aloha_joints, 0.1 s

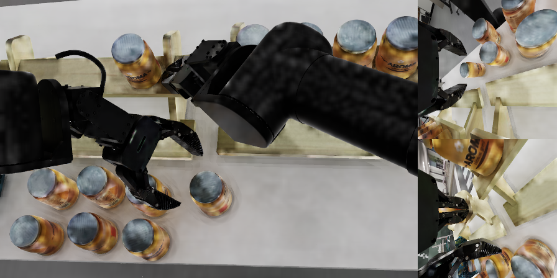R joints -67 -29 90 -80 113 -26 1, 551 20 153, 43 57 -70, -80 60 0, 0. L joints -84 26 -120 -87 -140 -12 36, 375 -6 107, -19 -47 -87, 93 -37 0, 85. Camera 158 -192 853, 35 19 -92, 4 -98 -19
[-1.470, 0.462, -2.098, -1.511, -2.451, -0.208, 0.630, 0.88, -1.168, -0.514, 1.573, -1.396, 1.967, -0.447, 0.022, 0.00]

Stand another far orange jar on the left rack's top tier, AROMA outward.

[-1.457, 0.443, -2.096, -1.496, -2.449, -0.214, 0.622, 0.88, -1.167, -0.509, 1.580, -1.390, 1.968, -0.457, 0.019, 0.00]
